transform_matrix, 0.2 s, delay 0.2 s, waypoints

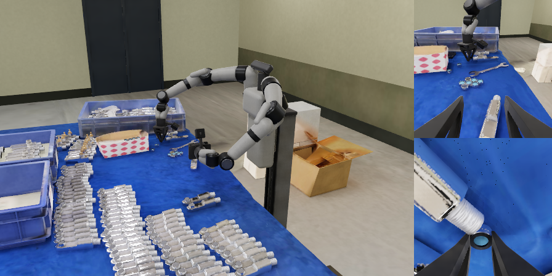R 454 -357 15, 0 -1 -100, 57 82 0, 21. L 402 128 148, -6 -100 0, -100 6 -1, 44. Camera 908 1703 787, -32 -88 -34, -94 34 0
right matrix: -0.820 0.572 0.004 0.454 0.572 0.820 -0.008 -0.357 -0.008 -0.004 -1.000 0.015; gripper: 0.021
left matrix: -0.008 -0.998 -0.057 0.402 -0.003 0.057 -0.998 0.128 1.000 -0.008 -0.003 0.148; gripper: 0.044

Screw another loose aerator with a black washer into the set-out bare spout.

right matrix: -0.814 0.581 -0.001 0.454 0.581 0.814 -0.015 -0.357 -0.008 -0.013 -1.000 0.055; gripper: 0.010
left matrix: -0.005 -0.998 -0.058 0.403 -0.001 0.058 -0.998 0.127 1.000 -0.005 -0.001 0.149; gripper: 0.045
